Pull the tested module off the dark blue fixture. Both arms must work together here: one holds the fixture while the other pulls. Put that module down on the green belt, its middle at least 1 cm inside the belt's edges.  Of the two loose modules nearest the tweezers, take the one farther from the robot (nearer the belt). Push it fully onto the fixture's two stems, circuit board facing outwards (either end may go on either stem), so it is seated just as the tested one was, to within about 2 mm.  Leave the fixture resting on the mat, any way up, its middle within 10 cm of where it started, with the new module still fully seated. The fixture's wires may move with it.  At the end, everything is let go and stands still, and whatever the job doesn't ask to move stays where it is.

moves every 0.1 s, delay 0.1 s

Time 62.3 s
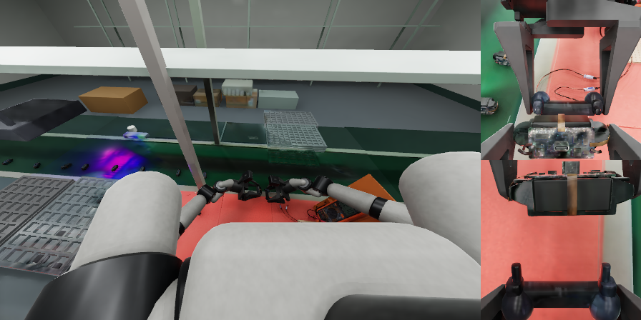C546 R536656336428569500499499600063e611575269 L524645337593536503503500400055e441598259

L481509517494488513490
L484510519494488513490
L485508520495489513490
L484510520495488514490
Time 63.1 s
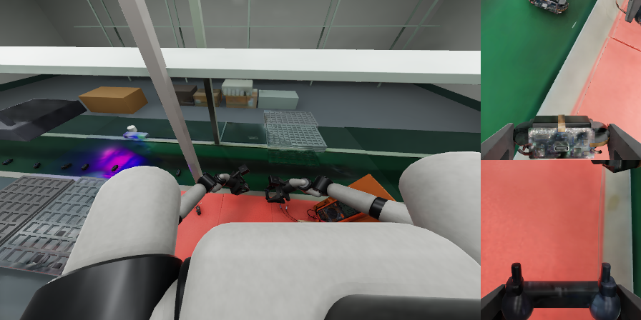C546 R536656336428569500499499600063e611575269 L510655350569569520537491407055e439594264

L487509521495488514490
L490512520495488513490
L492515521495488513490
L495519521495488513490
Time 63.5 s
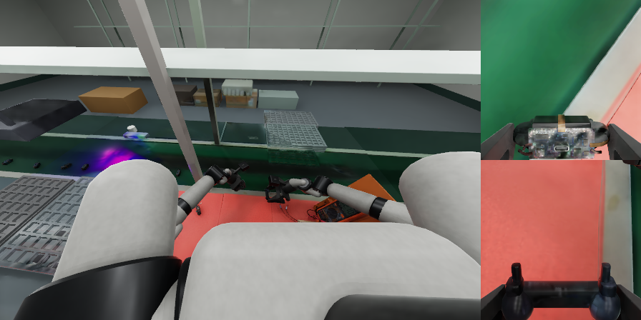C546 R536656336428569500499499600063e611575269 L504661358550583524554492416055e445594271

L499518519496490512490
L502510513498494507490
L502508511498495505490
L498510510498494506490
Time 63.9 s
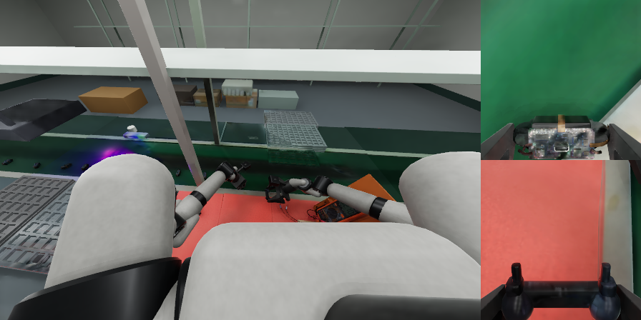C546 R536656336428569500499499600063e611575269 L503668363535591524564496423055e454595278

L498510508498495506490
L501506507499496504490
L499501507500498503490
L499502504
